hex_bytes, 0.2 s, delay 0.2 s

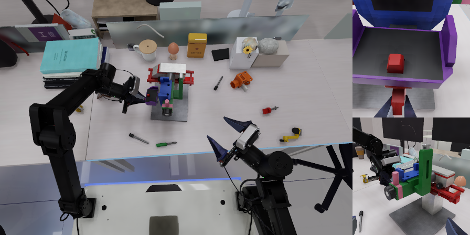R 141 547 193, -73 -1 68, 68 3 73, 86. L -125 695 375, 88 48 -7, -7 -2 -100, 10. Camera 793, 1 92 39, 100 -1 0

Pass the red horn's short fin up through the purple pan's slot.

80080080080080080002383C8087E1800800800FFF
